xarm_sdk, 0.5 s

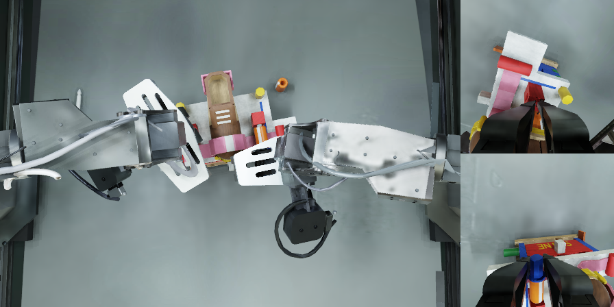R 53 -58 121, -5 21 -98, -17 96 22, 13. L 103 66 146, 16 -8 -98, 85 52 10, 0. Camera 24 -4 714, 7 0 -100, 0 -100 -1
right.set_servo_cartesian([52.8, -58.1, 121.5, 167.5, -0.4, -169.8])
right.set_gripper_position(170)
left.set_servo_cartesian([103.4, 65.9, 146.1, 174.3, 8.7, 120.6])
left.set_gripper_position(0)

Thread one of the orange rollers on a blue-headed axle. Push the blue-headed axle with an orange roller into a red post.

right.set_servo_cartesian([88.9, -57.6, 123.8, 166.7, 1.1, -173.0])
right.set_gripper_position(0)
left.set_servo_cartesian([97.7, 80.8, 120.7, 173.1, 3.9, 120.5])
